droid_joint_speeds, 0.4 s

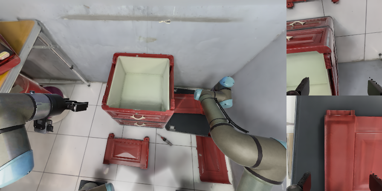R joints -96 -143 -73 -54 90 -8, 740 -520 131, 1 0 -100, -4 100 0, 87. L joints -69 -69 -99 -80 78 28, 460 280 646, 42 -5 -91, 13 99 0, 88. Camera 296 -44 1135, 41 7 -91, 9 -100 -4

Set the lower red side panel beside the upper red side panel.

[0.00, -0.14, -0.05, 0.18, 0.00, 0.00, 0.00, 0.00, 0.00, 0.00, 0.00, 0.00, 0.00, 0.00]
